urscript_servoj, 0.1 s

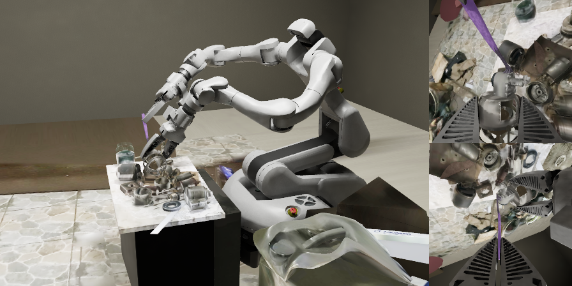R joints 25 -57 -75 -117 -52 14 52, 685 -54 285, 75 32 -58, -11 92 37, 6. L joints -7 32 59 -103 16 66 -57, 687 57 159, 55 -22 -80, -83 -26 -50, 83. Camera 1020 1686 823, -32 -88 -34, -94 34 0
servoj([0.4379, -0.9909, -1.3009, -2.0392, -0.9116, 0.2359, 0.9142]) # right
rq_move(243) # right
servoj([-0.1273, 0.5600, 1.0254, -1.7926, 0.2756, 1.1572, -0.9900]) # left
rq_move(79) # left

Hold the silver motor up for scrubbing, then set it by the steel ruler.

servoj([0.4435, -1.0426, -1.2715, -2.0336, -0.8019, 0.2301, 0.9391]) # right
rq_move(255) # right
servoj([-0.1450, 0.5699, 1.0359, -1.7568, 0.2779, 1.1280, -0.9978]) # left
rq_move(166) # left
